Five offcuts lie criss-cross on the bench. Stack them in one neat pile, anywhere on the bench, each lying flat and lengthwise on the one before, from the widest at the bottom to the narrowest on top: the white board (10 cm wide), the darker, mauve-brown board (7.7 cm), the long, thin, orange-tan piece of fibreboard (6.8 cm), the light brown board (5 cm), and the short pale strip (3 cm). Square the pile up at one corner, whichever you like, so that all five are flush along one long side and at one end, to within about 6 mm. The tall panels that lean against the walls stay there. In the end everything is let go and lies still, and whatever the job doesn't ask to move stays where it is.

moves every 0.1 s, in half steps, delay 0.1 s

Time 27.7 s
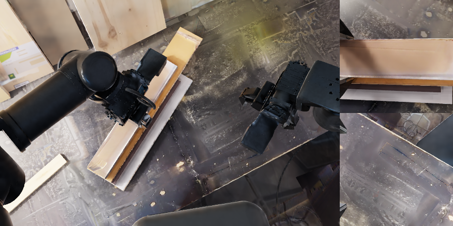C577 R551753308500600500415500552096e621670265 L473766308500600500586500448053e422684266

L498504498e495488505
L494500501
hold
hold
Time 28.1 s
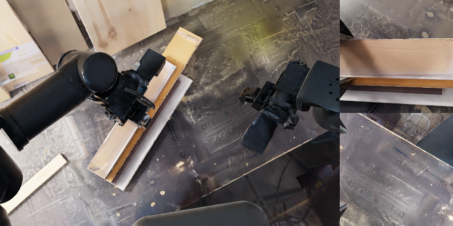C577 R551753308500600500415500552096e621670265 L472767308500600500586500449053e421682267

hold
hold
L500502498500500500529
L500502498500500502529
L500502498500500502523
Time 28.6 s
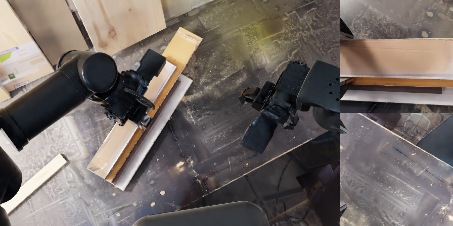C577 R551753308500600500415500552096e621670265 L472767308500600500586500449065e421682267

L502500500500500500507
L500486502e493482507
L500472502e488474508
L485458495
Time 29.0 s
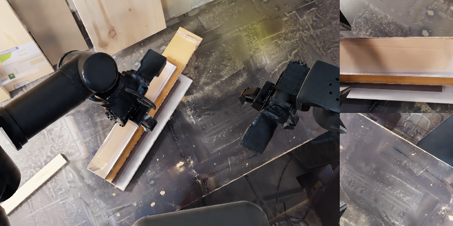C577 R551753308500600500415500552096e621670265 L473766307501600499586499449080e420681267

L474454487502504502500
L445472468502508500478
L425488452500512500478
L398500433500512500484
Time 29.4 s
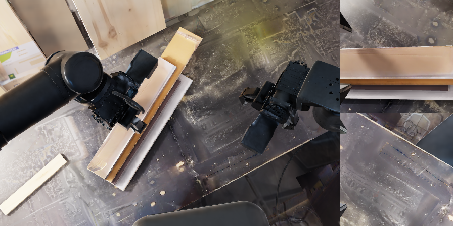C577 R551753308500600500415500552096e621670265 L465759303500600500584500446068e411677264

L392500424500514500495
L385500418498516500500e407470416
L387500419498516500500e414462411
L382506420500516502500
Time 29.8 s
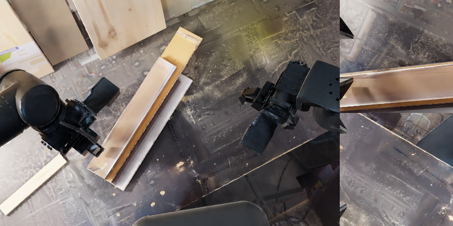C577 R551753308500600500415500552096e621670265 L443759289500600500578500437058e394673248

L385514418500516502500
L400532421498514500500
L411546427498512500500
L441542443496508499500
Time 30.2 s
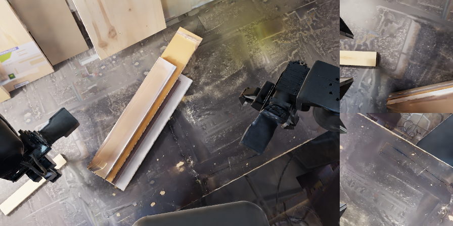C577 R551753308500600500415500552096e621670265 L420763276500600502570501429058e381667230

L465530457496504499500
L487514479
L497506485
L503502494
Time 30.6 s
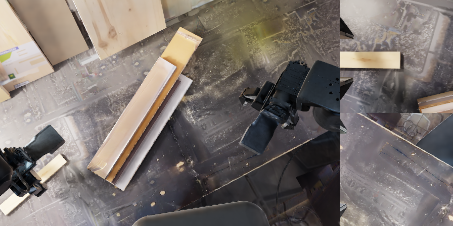C577 R551753308500600500415500552096e621670265 L413768270500600500568500427058e378665223

L501502496
L501502496
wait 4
L500512498
L500524498
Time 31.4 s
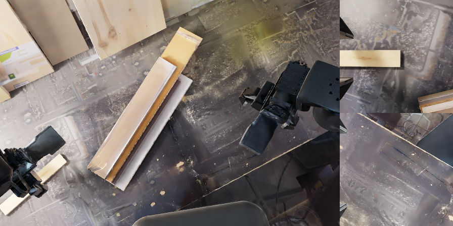C577 R551753308500600500415500552096e621670265 L413768269500600500568500427058e379665223

L498532498
L498534500
L498524500
L496516499
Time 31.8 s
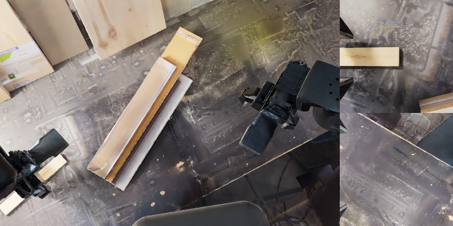C577 R551753308500600500415500552096e621670265 L414774269501600500568500427058e379667223

L496508501500500502460
L496506501500500502460
L495504503500500502465
L496504501500498500484
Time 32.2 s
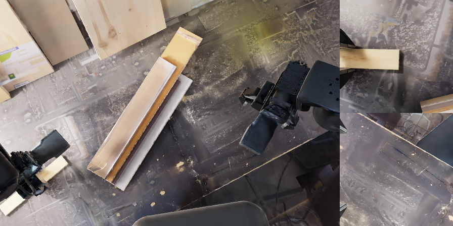C577 R551753308500600500415500552096e621670265 L414775268500600500568500426029e380668224

L496502501500498500484
L496502501500498500484
L496488501
L496476501
L510440512
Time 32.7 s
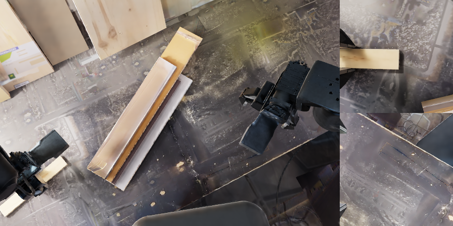C577 R551753308500600500415500552096e621670265 L413774268500600499568499427029e379667224

L525414521502498500490
L553418546506494501490
L573434560506490501490
L599462573504486499490
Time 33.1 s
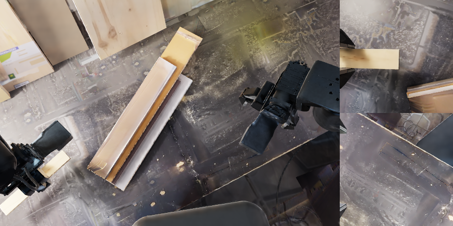C577 R551753308500600500415500552096e621670265 L421761271499600498571499430029e381666228

L609484581502482498490
L618498578500482498490
L618500578502482500490
L607500572502484500490
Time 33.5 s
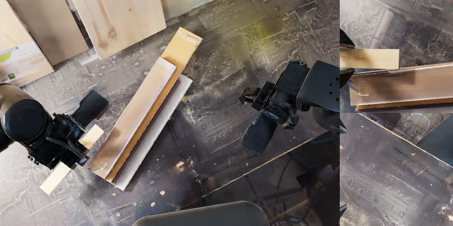C577 R551753308500600500415500552096e621670265 L444757285500600500580500439029e392673246

L598498564500486500490e571502578
L570504549500488502490e557498557
L548508537502492502490
L521514520
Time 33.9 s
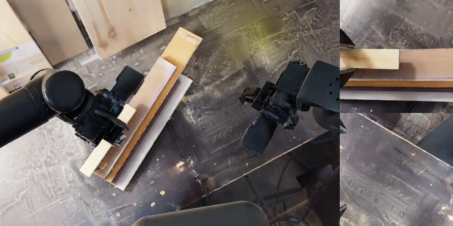C577 R551753308500600500415500552096e621670265 L462758296500600499585500447029e404675259

L508516510
L502512502
L502504500
hold
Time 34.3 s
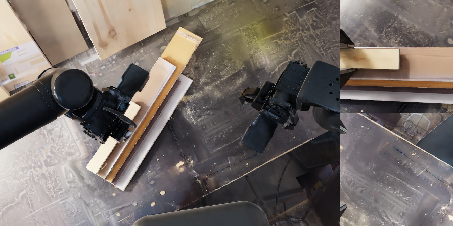C577 R551753308500600500415500552096e621670265 L463761297500600500586500448029e407676261

hold
L500506502
L497510504
L498510502
L500508502
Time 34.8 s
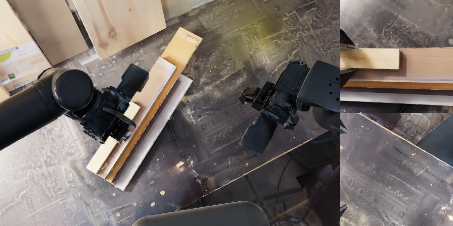C577 R551753308500600500415500552096e621670265 L463762297500600500586500448028e407677261

L500504502
hold
hold
hold
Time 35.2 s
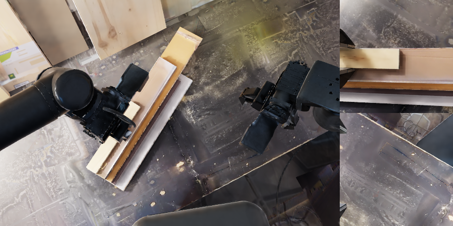C577 R551753308500600500415500552096e621670265 L463762298500600500586500448028e407677261

L500504500500498500529
L500504500500498500529
L498502500500498500523
L498500502500500500507
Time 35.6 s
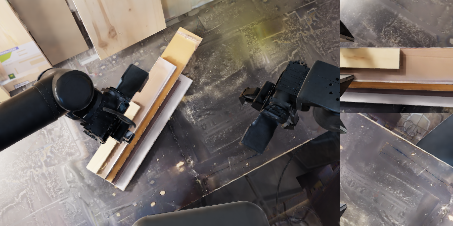C577 R551753308500600500415500552096e621670265 L463763297500600500586500449052e407677261

L500484502
L500468502
L484444501
L472428495
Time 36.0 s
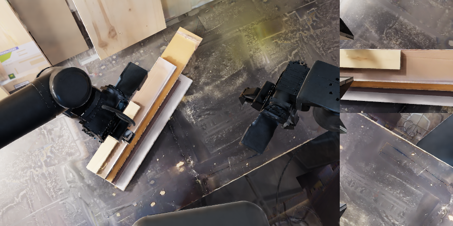C577 R551753308500600500415500552096e621670265 L462759297500600499586499449056e405676260

L435446486
L407470477
L378488466
L371494461
